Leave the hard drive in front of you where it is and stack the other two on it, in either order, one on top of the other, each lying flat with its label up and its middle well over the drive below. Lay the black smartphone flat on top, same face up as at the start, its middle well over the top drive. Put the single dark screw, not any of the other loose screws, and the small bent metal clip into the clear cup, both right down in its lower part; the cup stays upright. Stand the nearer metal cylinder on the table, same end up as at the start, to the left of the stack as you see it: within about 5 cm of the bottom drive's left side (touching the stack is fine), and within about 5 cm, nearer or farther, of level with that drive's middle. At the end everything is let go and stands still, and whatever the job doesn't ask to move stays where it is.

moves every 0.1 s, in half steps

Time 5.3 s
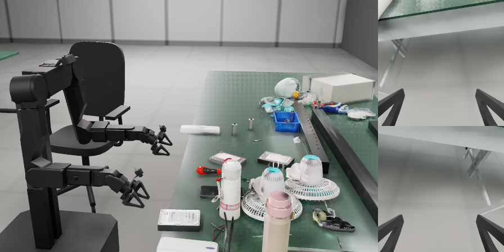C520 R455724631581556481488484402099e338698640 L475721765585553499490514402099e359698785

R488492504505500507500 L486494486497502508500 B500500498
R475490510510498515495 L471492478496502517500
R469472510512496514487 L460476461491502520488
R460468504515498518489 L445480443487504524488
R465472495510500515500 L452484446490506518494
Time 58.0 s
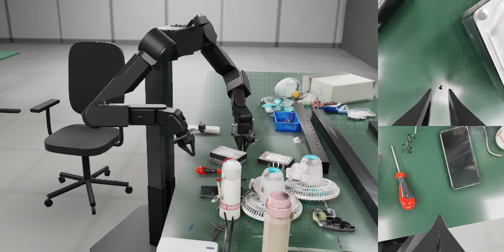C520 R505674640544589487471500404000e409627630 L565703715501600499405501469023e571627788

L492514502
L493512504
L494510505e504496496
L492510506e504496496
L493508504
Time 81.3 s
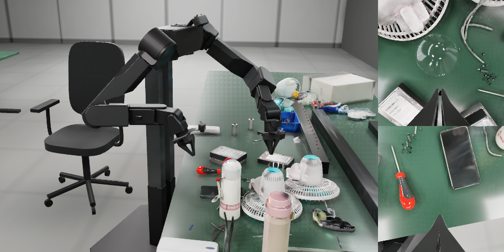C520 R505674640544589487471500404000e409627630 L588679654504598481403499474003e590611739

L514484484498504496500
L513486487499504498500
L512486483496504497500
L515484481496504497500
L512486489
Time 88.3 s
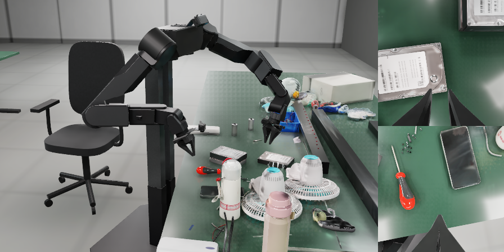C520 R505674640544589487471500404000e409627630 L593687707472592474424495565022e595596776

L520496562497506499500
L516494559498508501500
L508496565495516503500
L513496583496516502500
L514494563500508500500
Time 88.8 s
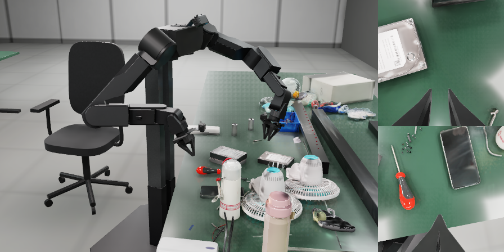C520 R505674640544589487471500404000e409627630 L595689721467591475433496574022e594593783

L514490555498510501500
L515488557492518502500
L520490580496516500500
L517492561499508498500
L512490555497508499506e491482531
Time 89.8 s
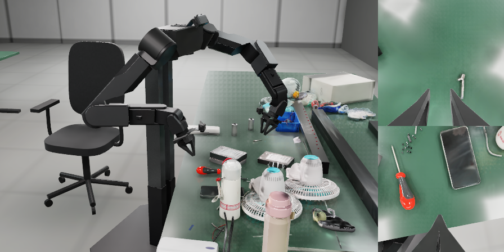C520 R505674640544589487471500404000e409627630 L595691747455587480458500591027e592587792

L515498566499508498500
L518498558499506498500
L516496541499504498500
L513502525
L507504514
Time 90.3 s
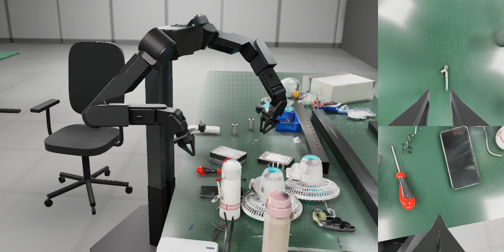C520 R505674640544589487471500404000e409627630 L596693756452586482466500594027e591587794

L504506512
L497510513
L496512511500500500500
L496510509
L498510510
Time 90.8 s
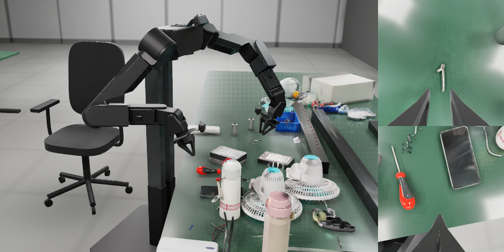C520 R505674640544589487471500404000e409627630 L595696758453586482465500594027e591588794

L499504507
L500500504
hold
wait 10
L492514497
L484526495
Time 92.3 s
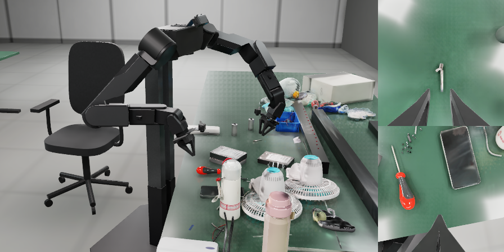C520 R505674640544589487471500404000e409627630 L594697759454587483465501594027e591589794

L478526500
L480524496
L486522489
L482524491
L483520493
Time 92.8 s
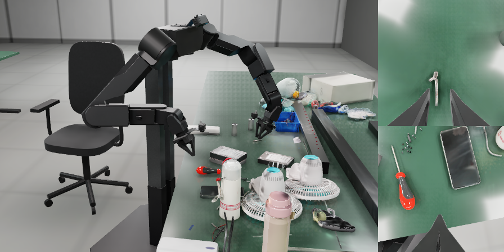C520 R505674640544589487471500404000e409627630 L591702760453587483466500594027e590592793

L490516494
L496514493
L496512493
L496512493
L496512493
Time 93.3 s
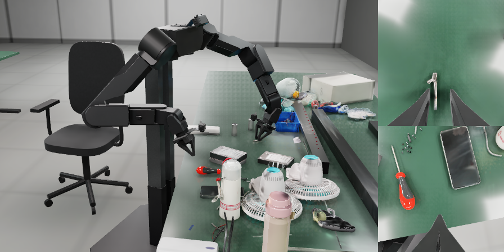C520 R505674640544589487471500404000e409627630 L591705760454587483465500594027e590593792

L495512494
L495510494
L494512492
L494512492498502501495
L494512492498502501495
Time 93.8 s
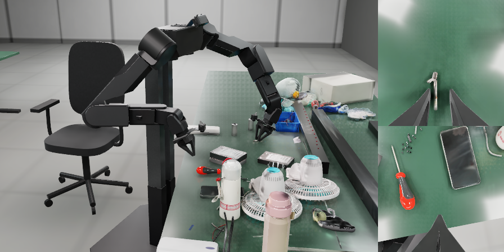C520 R505674640544589487471500404000e409627630 L591705760453586482465500594025e590594792

L492512493500502500494
L492512493500502500494
L491512491500502500495
L494510492500502500494
L493510490500502500494
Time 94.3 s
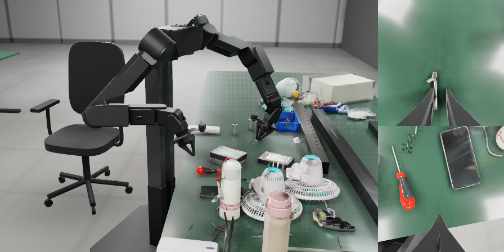C520 R505674640544589487471500404000e409627630 L591705760453587482465500594016e590594792

L493510490500502500494
L493510490498502501495
L493508490500502500495
L491508491500502500495
L491506491498502501495
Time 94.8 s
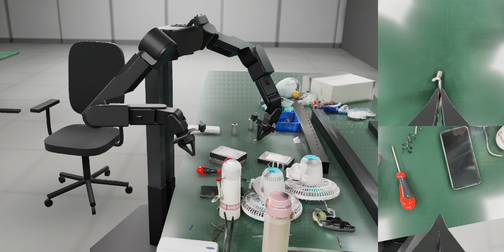C520 R505674640544589487471500404000e409627630 L591705760453587482465500594003e590594792

L492506493
L492506493
L492506493
L492506493498502501507
L492506493
L489506492
L492506493
L493506495
L492506493
L492506493
L492506493
L492506493
L492506493
L492506493
L490506494
L492506493
L496494496500502500504
L499484498
L502472486
L505462470
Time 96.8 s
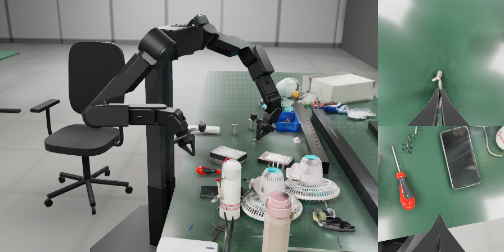C520 R505674640544589487471500404000e409627630 L590703758452586484466499594003e590593792

L507458452
L501460439
L498462429
L503464420496494497500
L502468410496490497500
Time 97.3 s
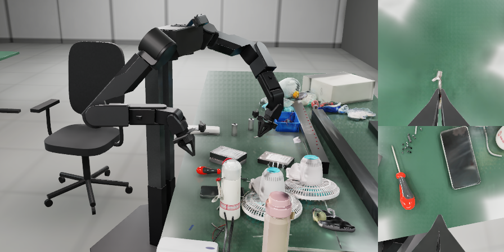C520 R505674640544589487471500404000e409627630 L590695747455588483460497592003e592590791

L500470402495490498500
L502472405498484496500
L505474408500480496500
L501480417500482496500
L496486421501482497500
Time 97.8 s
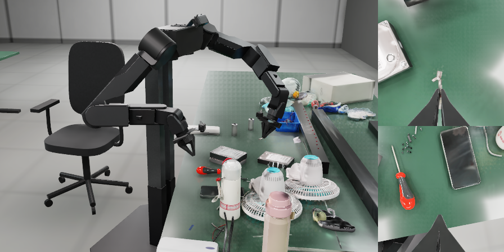C520 R505674640544589487471500404000e409627630 L592689727463590478445497583003e593592785

L490488422502478499500
L494490427501480497500e493538481
L499488427501480497500e494536479
L495488424502474499500
L498490429504480498500
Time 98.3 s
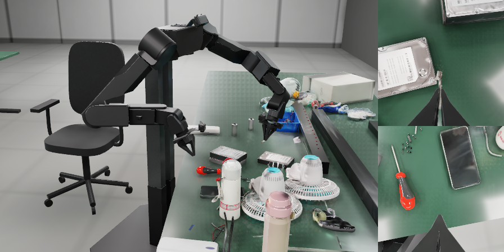C520 R505674640544589487471500404000e409627630 L591685710470592475429496570003e593599781

L496488426502480499500
L500490424503476496500
L498490429503480496500
L491488428502480499500
L494486425504478498500
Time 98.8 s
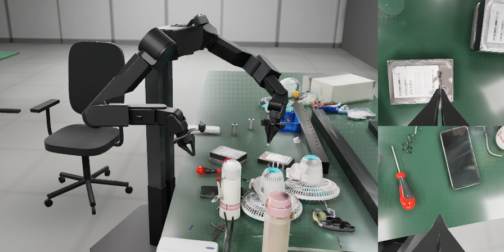C520 R505674640544589487471500404000e409627630 L593683694480594474415496552003e593602772

L492484426502480499500
L490484422501480497500
L494482420503478496500
L488482423500482500500
L488480419499482498500e490530449
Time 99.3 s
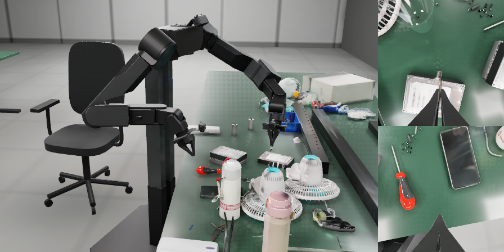C520 R505674640544589487471500404000e409627630 L593679677489596475406498533003e593606761

L494480422503478496500e488530445
L488484423500478500500
L486490431501482502500
L492492444503484501500
L495492451503486501500
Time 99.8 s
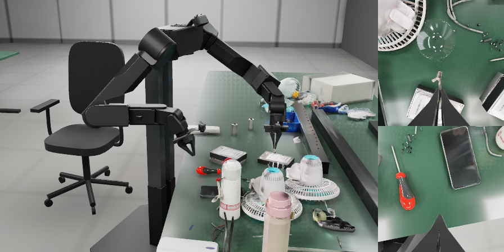C520 R505674640544589487471500404000e409627630 L593676662496597477401500516003e591611750

L495490455500488500500
L497492463500490500500
L499492471500492500500
L501492475499494498500
L501490475499494498500
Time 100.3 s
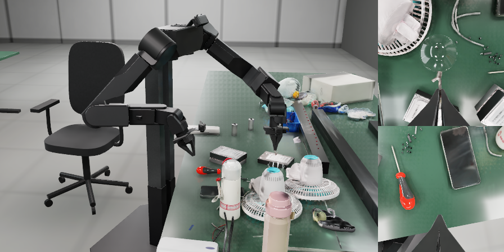C520 R505674640544589487471500404000e409627630 L592675656498598478400500508003e590612744

L501490475
L502490472499496498500
L505488475499494498500
L505486479e506484481
L505488484e507482487
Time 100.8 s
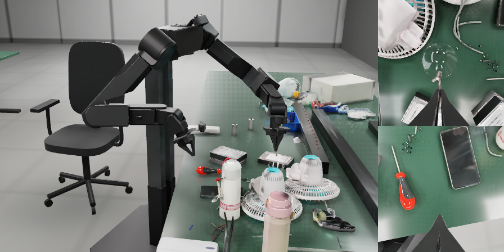C520 R505674640544589487471500404000e409627630 L592674652499598478400500504003e590612740

L506490490
L500498496
L500500496
L500498496
L500498496
L499496494
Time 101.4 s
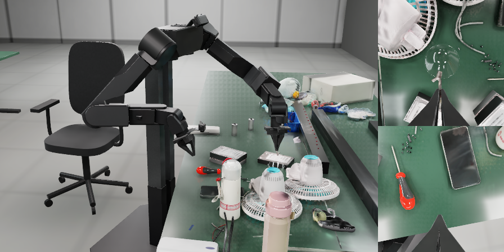C520 R505674640544589487471500404000e409627630 L593674652500598478400501504003e590610739

L498496496
L499498498
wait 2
L498516487506500499500
L496534475513498498500
L495548467513498500500
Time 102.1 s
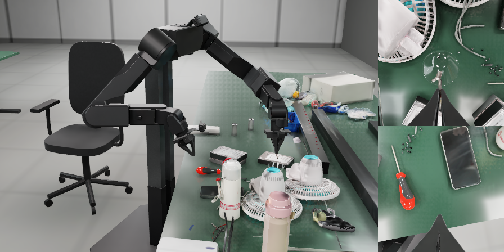C520 R505674640544589487471500404000e409627630 L591677648499598482400500504003e589610734

L495554473513500500500
L509554491510498497500
L512548501505496497500
L508532507
L503532505
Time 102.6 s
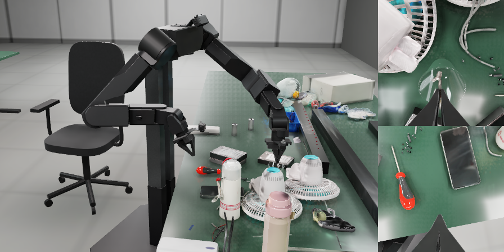C520 R505674640544589487471500404000e409627630 L593685644500599486400501502003e586611725

L496534502
L493536504
L491530509
L491530509
L490530507
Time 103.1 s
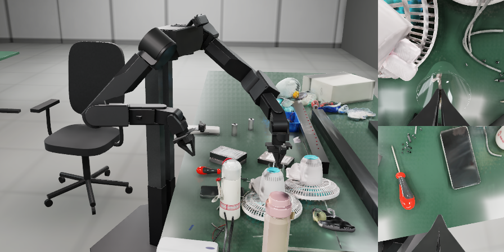C520 R505674640544589487471500404000e409627630 L593689643501599486400501502003e585612722

L489530505
L490530507
L490532507
L491526509
L489520510504502503514
